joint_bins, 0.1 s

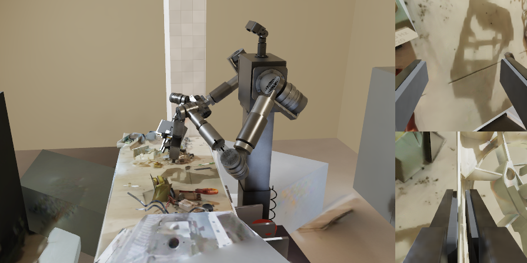R joints 146 -96 -133 -76 34 78 2, 518 77 153, 45 49 -75, 75 -66 1, 4. L joints -127 -61 142 -116 -58 84 -55, 461 218 180, 8 -48 -87, -19 -87 46, 47. Camera 515 1837 896, -10 -93 -34, -99 10 0

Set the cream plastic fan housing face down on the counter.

128 122 116 134 117 127 128 0 126 126 141 126 132 142 120 169
